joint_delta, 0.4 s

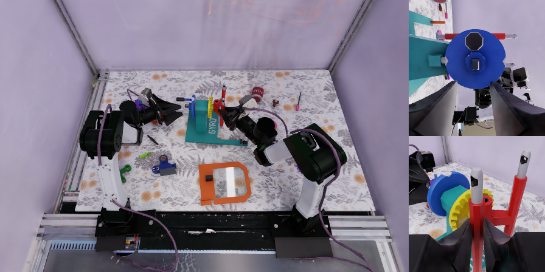R joints 28 105 35 77 -14 2, 389 -36 181, 71 68 15, 69 -72 0, 14. L joints -7 122 49 70 58 -90, 416 135 143, 51 -86 0, 2 1 100, 39. Camera -194 15 965, 51 2 -86, 1 -100 -1

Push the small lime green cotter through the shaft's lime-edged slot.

R500500500500500500486 L512483491486487509501
